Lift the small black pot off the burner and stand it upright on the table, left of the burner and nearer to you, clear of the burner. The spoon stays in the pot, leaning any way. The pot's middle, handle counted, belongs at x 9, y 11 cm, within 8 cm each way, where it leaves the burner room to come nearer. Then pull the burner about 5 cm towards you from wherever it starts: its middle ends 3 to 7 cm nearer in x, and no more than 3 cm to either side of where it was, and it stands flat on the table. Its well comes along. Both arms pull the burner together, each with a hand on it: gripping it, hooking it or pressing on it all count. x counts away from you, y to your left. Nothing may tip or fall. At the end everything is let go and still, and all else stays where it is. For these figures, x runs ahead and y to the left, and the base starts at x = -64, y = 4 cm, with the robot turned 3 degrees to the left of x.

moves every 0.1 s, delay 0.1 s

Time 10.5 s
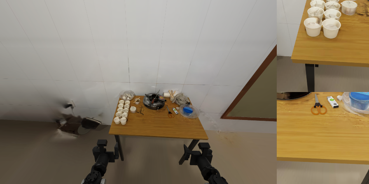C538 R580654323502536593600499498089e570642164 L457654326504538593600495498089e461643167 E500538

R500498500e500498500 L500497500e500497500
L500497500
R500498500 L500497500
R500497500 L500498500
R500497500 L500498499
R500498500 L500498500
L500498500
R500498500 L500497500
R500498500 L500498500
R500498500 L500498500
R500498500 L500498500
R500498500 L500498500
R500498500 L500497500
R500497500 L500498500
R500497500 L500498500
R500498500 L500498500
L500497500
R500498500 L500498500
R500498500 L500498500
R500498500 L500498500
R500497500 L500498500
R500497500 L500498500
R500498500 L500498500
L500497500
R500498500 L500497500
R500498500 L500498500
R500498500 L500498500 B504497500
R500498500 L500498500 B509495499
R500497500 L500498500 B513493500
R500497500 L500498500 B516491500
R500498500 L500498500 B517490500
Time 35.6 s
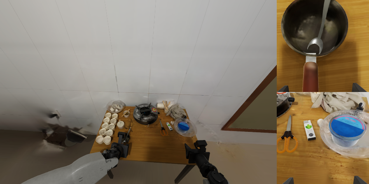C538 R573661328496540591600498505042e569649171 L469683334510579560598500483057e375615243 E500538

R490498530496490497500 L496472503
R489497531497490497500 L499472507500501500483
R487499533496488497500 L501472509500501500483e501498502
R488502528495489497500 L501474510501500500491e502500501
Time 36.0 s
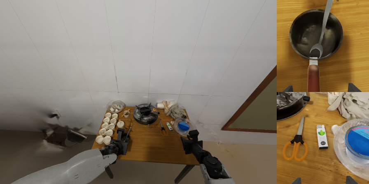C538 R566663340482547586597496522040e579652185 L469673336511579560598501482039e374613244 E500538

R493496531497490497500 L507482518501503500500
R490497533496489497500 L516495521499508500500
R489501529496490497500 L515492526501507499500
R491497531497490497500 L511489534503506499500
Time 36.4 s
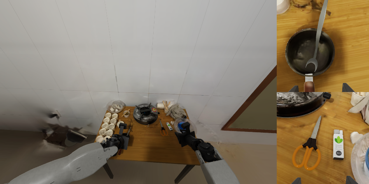C538 R561664353470554579592494538040e590653204 L474669344516578560596500474039e377614249 E500538

R489498533495489497500 L513494534502507500500
R492500529495490497500 L511497530502505501500e515506517
R493495533497490497500 L515496530502506499500e516505518
R489496534496489497500 L516497531501507499500
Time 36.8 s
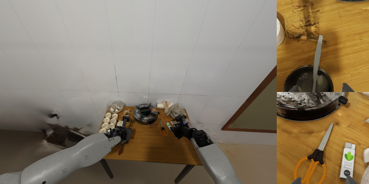C538 R556666364460560569585494553040e597650221 L479669355523577559593500464039e383616256 E500538

R492499530496491497500 L511498528501505500500
R493496533497490497500e515482547 L512494532502505500500
R490497535496488497500 L515495534502507500500
R493498532496490497500 L513495530501506500500
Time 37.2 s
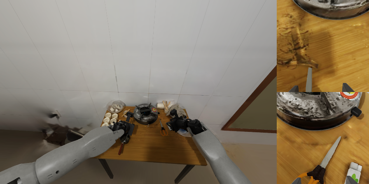C538 R551669374453566558575497566040e602645238 L485670367528577558590500456039e388616263 E500538

R493495536496490497500e506477551 L513494531501505500500
R491494535497490497500 L512495531502506500500
R492495533497490497500 L512495530502505500500e512489525
R497494523498495498500 L507494519e506488518
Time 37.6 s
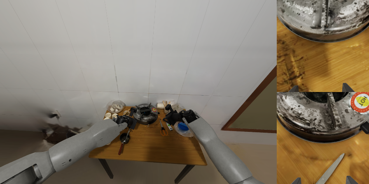C538 R547670384447571547566499575040e604640251 L489671375532576556587501450039e393615270 E500538

R499493519499497499500 L505492517501502499500
R496497514499495499500 L505492517501503499500
R496501513498495498500 L505495516
R495497512499496499500 L506495514501502500500
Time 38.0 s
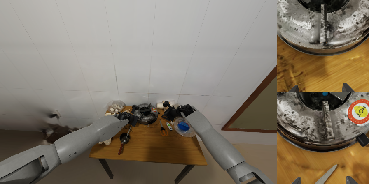C538 R546671390446573542561500579040e603635262 L491671381535576555585500447039e396613276 E500538

R496494512499497500500 L506495511
R496495510499497500500 L504496509501502500500
R497497509500497499500 L503495509e501489510
R496498507499497499500 L502495510501501500500e501488511
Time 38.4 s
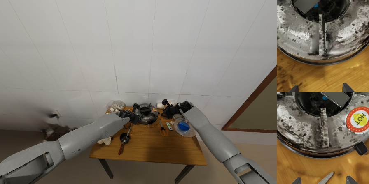C538 R545670393445574539558500581040e602632266 L493672383536576555583500445039e397612278 E500538

R496498507 L502492511501501500500
R498496506 L501491510
R498496503 L501493505
R499498501 L501496502
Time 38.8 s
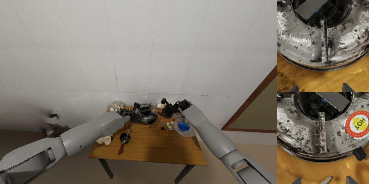C538 R544670395445574538557501582040e601631269 L494671386536575555583500444039e398610280 E500538

L500497502
R499498500 L500496502
R499497500 L500496501
R500497500 L500496501
R500497500 L500496501
R500498500 L500497501
R500498500 L500497501
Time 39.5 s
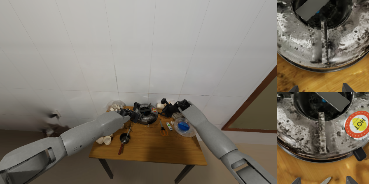C538 R544670395445574538557501582040e600631269 L494670386536575555583501444039e399611281 E500538

R500498500 L501498500
R500498500
R500498500 L500498500
R500498500 L500498500
R500498500
R500498500
R500498500
R500497500
R500498500
L500498500
R500498500
R500498500
R500498500 L500498500
R500497500 L500498500
R500498500 L500498500
L500498500
R496504504500498500500 L503504503
R491509507500497500500 L507509507500499500500
R484515512500497499500 L513517512500498500500
R480517513500497500500 L517519514500498499500
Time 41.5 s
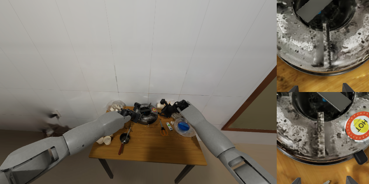C538 R541676398444575536554500584040e596630273 L496675390535575556584501446039e403612282 E500538

R482513511500497500500 L515516510
R486509509 L512512508
R490509507 L507510509
R493509506 L503509509
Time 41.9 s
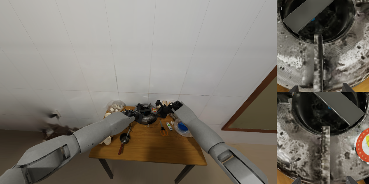C538 R535681401443575534552500586040e590629277 L500682393535575556584500446039e410615285 E500538

R494507505 L504506507
R494504504 L505502506
R495501503 L503499504
R496501503 L503500504
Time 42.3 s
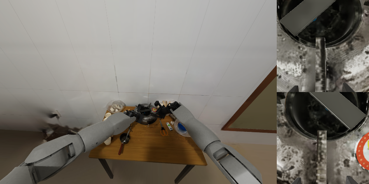C538 R533683402443575534552500586040e587629278 L501684395535575556584500446039e412615286 E500538

R497503503 L503502504
R496504503 L503503505
R495504503 L504502504
R496501502 L503500504
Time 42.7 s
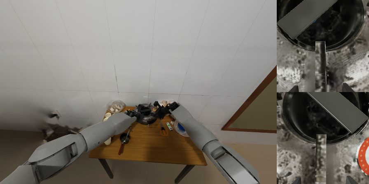C538 R532686403443575534552500585040e585628279 L502686397535575556584500446039e414616287 E500538

R498498502500500500460 L502498502501500500460
R500498501500500500460 L500497501501500500460
R501498501500501500477 L500497500500500500476
R500498499500500501492 L500498500499500500491
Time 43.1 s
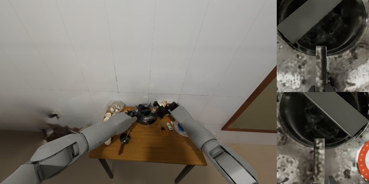C538 R532686404443575535553500585009e585628280 L502686397535575556584501447010e415616287 E500538

R500498499500500500492 L500497500500500500491
R500498500500500500492 L501497500500500500491
R500498500 L500498500
L500497500
R500498500 L500497500
R500498500 L500498500
R500498500 L499498500
R500498500 L500498500
R500498500 L500497500
R500498500 L500497500
R500498500
R500498500
R499498500 L500498500
R500498500
R500497500
R500497500
hold
R500498500 L500498500
R500498500
R500498500 L500498500
R500498500 L500498500
R500498500
R500498500 L499498500
R500498500 L500498500
R500498500
R500498500 L500498500
R500498500 L500498500
R499498497 L500498497
R499497493 L499498493
R498498487 L499498486
R498497483 L499498483
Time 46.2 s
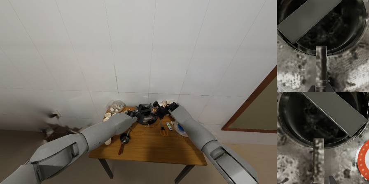C538 R532686401444575535553500585010e586630277 L502686394535575556585501447010e413616286 E500538

R498497483 L499497483
R498498485 L500498485
R498498488 L500498488
R499498493 L500498493
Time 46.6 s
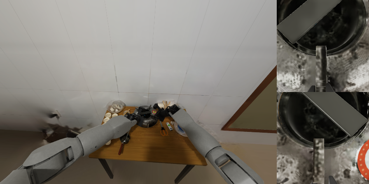C538 R531686396444575535553500585010e589633273 L502686389535575556585501447010e410617283 E500538

R499497494 L500498494
R499497493 L500498493
R498497492 L500497492
R498497492 L500497492
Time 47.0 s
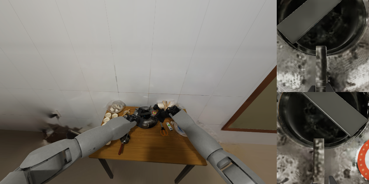C538 R531686394444575535553500585010e590634271 L502686387535575556585501447010e409617282 E500538

R498497492 L500497492
R499497495 L500497495
R499497498 L501497498
R499497499 L501497499
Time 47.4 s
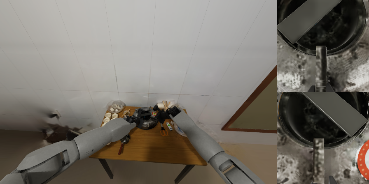C538 R531686392444575535553500585010e591635269 L501686385534575556585501447010e408618281 E500538

R499496500 L501497500
R499497500 L501497500e501502496
R499497500 L501497499e501502496
R500497500 L501497500
R500498500
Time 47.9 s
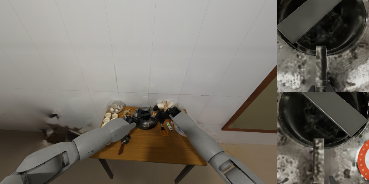C538 R531686392444575535553500585010e591635269 L501686385535575556585501447010e408619280 E500538

R500498500 L501498500
R500498500
R500498500
R500498500
R500498499
R500498500
R500497500
R500497500
R500498500 L500498500
R500498499 L500498500
R500498500 L500498500
R500498500 L500497500
R500498500 L500498500
L500497500
R500498500 L500497500
R500498500 L500498500
R500498500 L500498500
R500498500500500500532 L500497500500500500531
R500498500500500500532 L500497500500500500531
R501498500500500500524 L500498500500499499524
R501499501500501500505 L499500500499499499506
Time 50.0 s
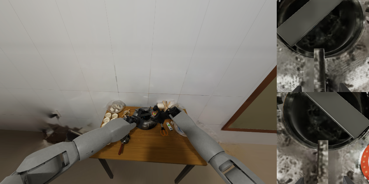C538 R530685391443574534551500586039e591635269 L502685385535574557584501446038e408619280 E500538

R502499501
hold
hold
R505489497 L496490494
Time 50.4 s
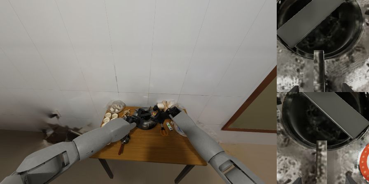C538 R530685391443574535552500586039e592635268 L502685385536574557584501446039e406618279 E500538

R510479494 L493480489
R520464490 L488464482
R529455488 L482454478
R532451486 L480450475
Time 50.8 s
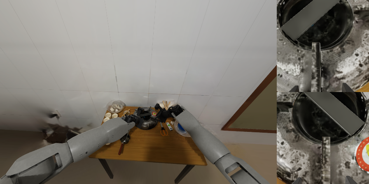C538 R535673388442574534552501586039e599634266 L499673379536574556585500447039e400616277 E500538

R531451485 L479451475
R518472490 L486472484
R506491495 L494491493
R499502498 L499502498
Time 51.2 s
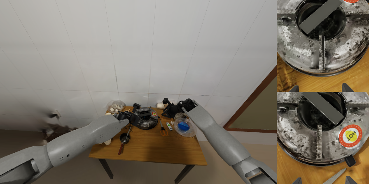C538 R544659385443574536553499585039e608631263 L493660373536574557585500447039e391611273 E500538

R496503497 L501501498
R498500498
hold
hold
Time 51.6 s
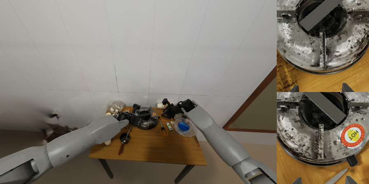C538 R543661384443574535552500585039e608631262 L493661373536574557585500447039e391611273 E500538

hold
hold
hold
hold
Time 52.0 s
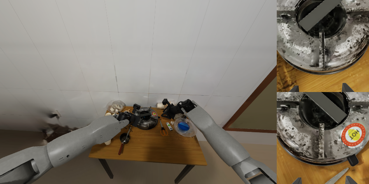C538 R543661384443574535552500585039e608631262 L493661373536574557585500447039e391611273 E500538

hold
R500498500
hold
hold
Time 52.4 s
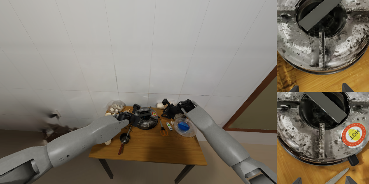C538 R543661384443574535552500585039e608631262 L493661372536574557585500447039e391611273 E500538

hold
hold
L500498500
R500498501
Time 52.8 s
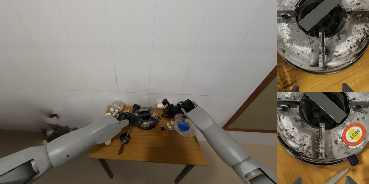C538 R543661384443574535552500585039e608631262 L493661372536574557585500447039e391611273 E500538

R500498501
R500497501 L500498500
R500497501 L500498500
R500498500 L500498500
R501498500 L500498500
R500498500 L500498500
R500497500 L500498500
R501498500
R500498500 L500498500
L500498500
R500498500 L500498500
R500498500 L500498500
R501498500 L500498500
R500498500 L500498500
R500498500 L500498500
R500498500 L500498500
done
